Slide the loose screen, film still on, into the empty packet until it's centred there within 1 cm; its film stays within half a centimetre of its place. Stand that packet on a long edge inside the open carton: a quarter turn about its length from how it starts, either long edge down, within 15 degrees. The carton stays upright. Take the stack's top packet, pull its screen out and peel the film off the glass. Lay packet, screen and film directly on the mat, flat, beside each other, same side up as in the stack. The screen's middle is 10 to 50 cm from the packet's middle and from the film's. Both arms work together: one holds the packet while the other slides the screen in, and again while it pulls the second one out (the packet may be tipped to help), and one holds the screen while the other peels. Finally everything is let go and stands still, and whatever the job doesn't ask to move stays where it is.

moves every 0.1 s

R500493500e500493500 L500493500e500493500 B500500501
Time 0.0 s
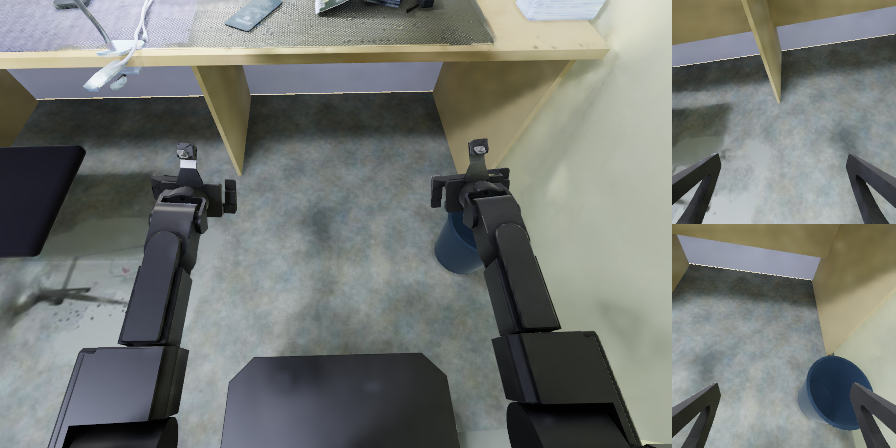C561 R569629352505552585599484504099e581606234 L433629346486553584599516506099e433605229

R498486500e499486500 L500487499e499486500
R498480500e499480500 L500480499e499479500
R498474500e499474500 L500475499e500474500
R497470500e499470500 L500470500e500469500
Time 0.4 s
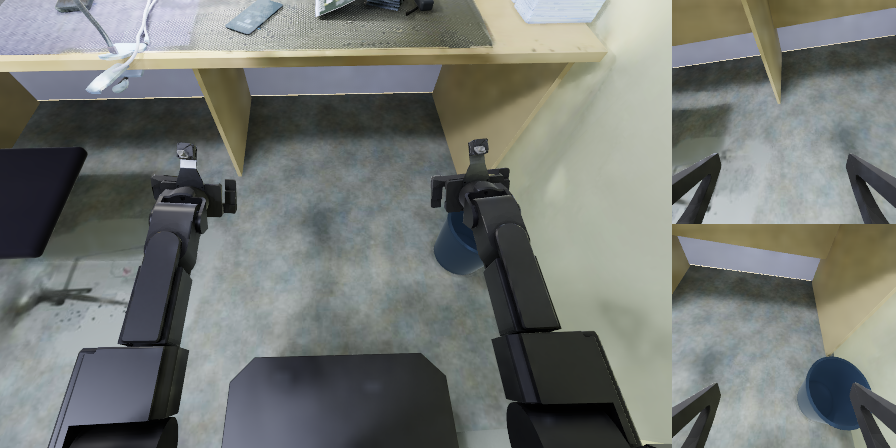C561 R568628352505553585599484504099e579605235 L432628348487553584599516505099e431605230

R497466500e499466500 L500466499e500465500
R498461501e499462500 L500462500e500462500
R499459501e499458500 L500459501e500458500
R500459501e499454500 L500459501e500454500
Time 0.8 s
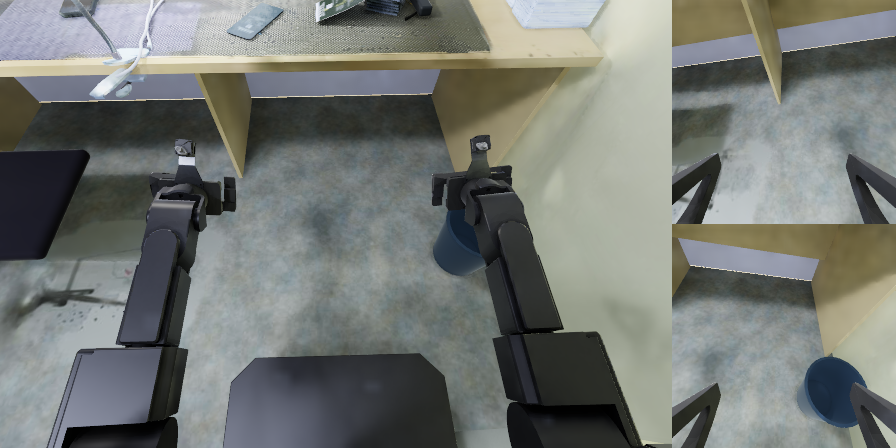C562 R570626348505553584599484504099e582606231 L434626343486554583599516506099e433605225

R500458501e499450500 L499458501e501450500
R499458502e498446500 L500457501e502446500
R497458502e496443500 L500457502e503443500
R496458502e495439500 L500457502e504439500
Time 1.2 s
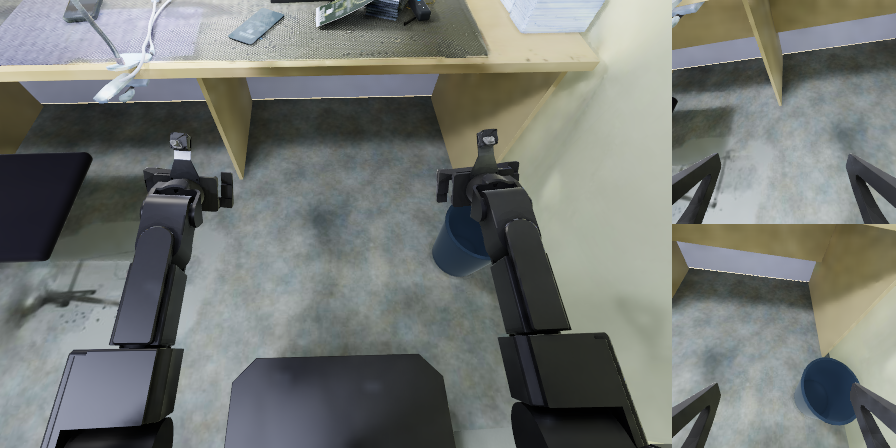C561 R569621348506554584599484503099e581605231 L432622343486554583599516506099e430604226

R495457503e494435500 L500457502e506435499
R495464503e493439500 L501465502e507439498
R494471504e492442499 L500472502e508442498
R494470503e491438499 L500471501e508439498
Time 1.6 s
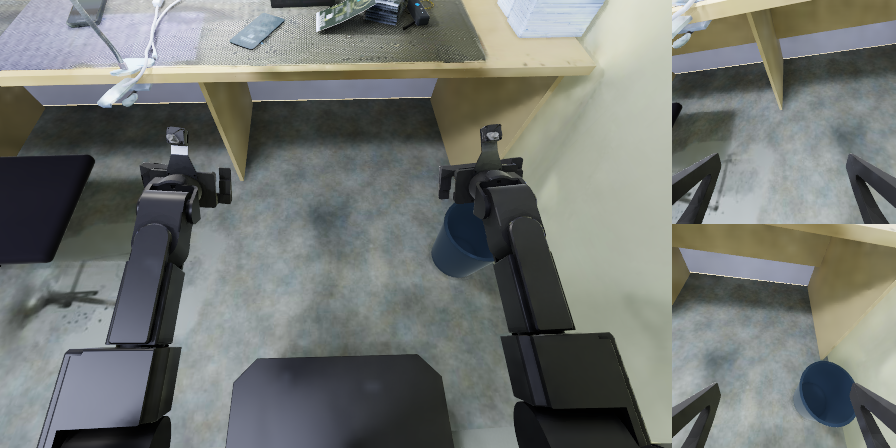C561 R570619351506553585599484503099e583605234 L432619345486553584599516506099e430604228

R494473502e491441499 L500474500e508442498
R494469502e491437499 L500470501e508437498
R494472502e491440499 L500473501e508440498
R494468503e491436499 L500469501e508436498
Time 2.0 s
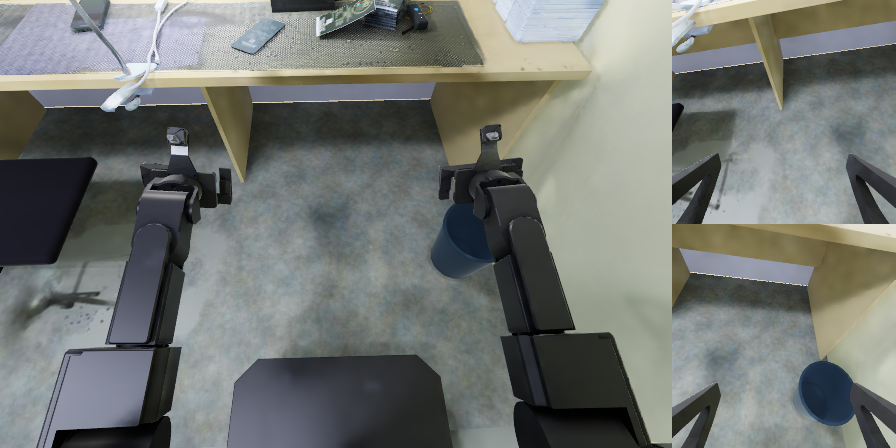C561 R572620354506553585599484503099e585606238 L434620348486553583599516507099e432605231

R494471502e491439499 L500472501e508440498
R494473503e491442499 L500475501e508443497
R494470503e491438499 L500471501e509439497
R494473502e491441499 L500474500e509442497
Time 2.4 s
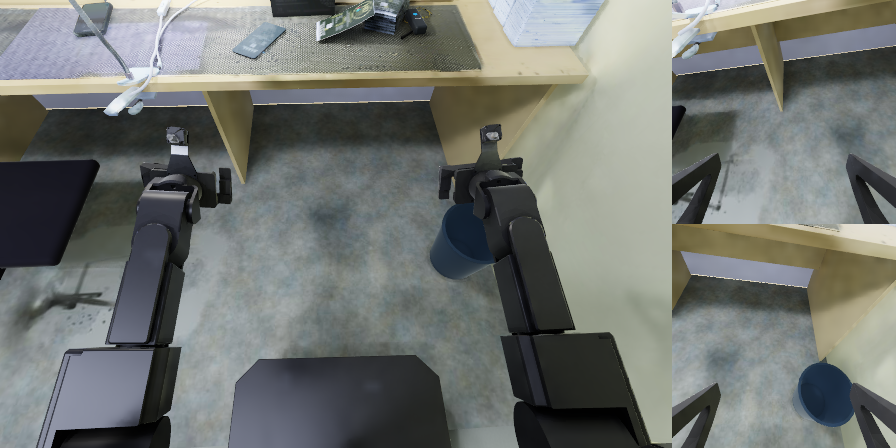C561 R571620349506553585599484503099e583606233 L434620345487553584599516506099e431605228

R494468502e491437499 L500470500e509438497
R494472502e491440499 L499473500e509441497
R494468503e491436499 L500469501e509437497
R494471502e491439499 L499472501e509440497
